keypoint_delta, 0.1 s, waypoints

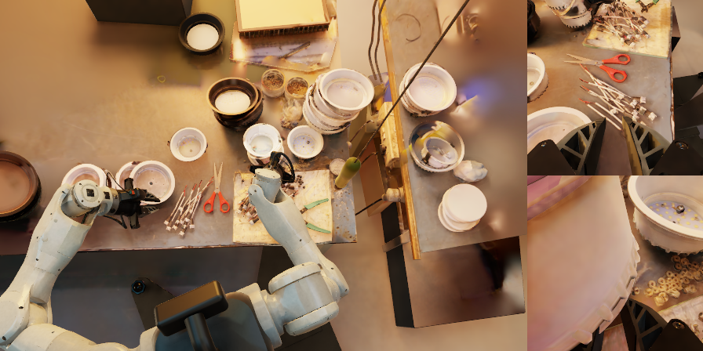R 37 1373 467, 15 82 55, 96 1 -28, 11. L -327 1249 309, 60 79 13, 22 0 -98, 18. Camera 1377, 0 95 31, 100 0 0

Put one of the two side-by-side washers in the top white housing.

R500500499509500498490500504 L500500500501501495499501504
